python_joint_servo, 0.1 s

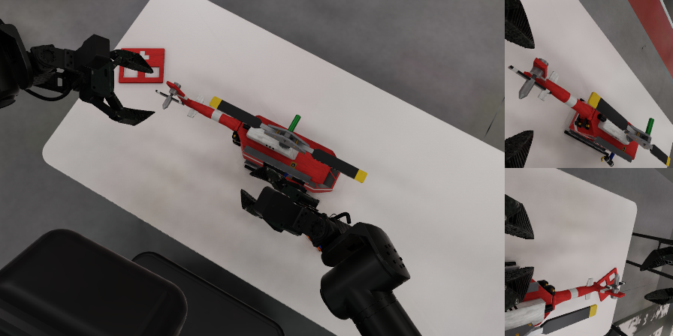R joints -35 -52 66 -116 -16 20 29, 368 -3 199, 16 75 -64, 97 1 25, 35. L joints -29 79 -58 -104 50 9 -24, 442 265 205, 44 -61 -66, -82 -57 -2, 90. Camera 168 -121 1179, 23 13 -97, 49 -87 0
right.servo_j([-0.612, -0.914, 1.152, -2.023, -0.275, 0.353, 0.502])
right.gripper.move(0.035)
left.servo_j([-0.514, 1.370, -1.011, -1.819, 0.878, 0.159, -0.417])
left.gripper.move(0.090)

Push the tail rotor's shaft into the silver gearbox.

left.servo_j([-0.579, 1.297, -1.002, -1.682, 0.765, 0.127, -0.635])
